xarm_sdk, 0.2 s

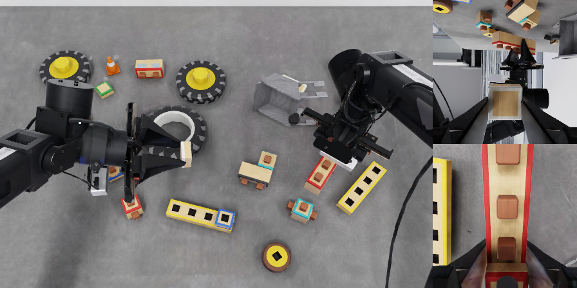R 376 -236 54, 0 0 -100, 57 82 0, 31. L 297 60 182, 10 -93 -35, 99 11 -1, 31. Camera -3 2 716, 51 0 -86, 1 -100 1
right.set_servo_cartesian([376.2, -235.6, 53.7, -179.8, 0.0, 145.0])
right.set_gripper_position(302)
left.set_servo_cartesian([296.9, 60.5, 182.3, -178.5, 69.5, 97.5])
left.set_gripper_position(299)

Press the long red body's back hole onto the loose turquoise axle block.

right.set_servo_cartesian([358.3, -213.8, 75.9, -179.9, 0.0, 152.8])
right.set_gripper_position(0)
left.set_servo_cartesian([296.9, 60.5, 182.6, -178.6, 69.5, 97.5])
left.set_gripper_position(0)
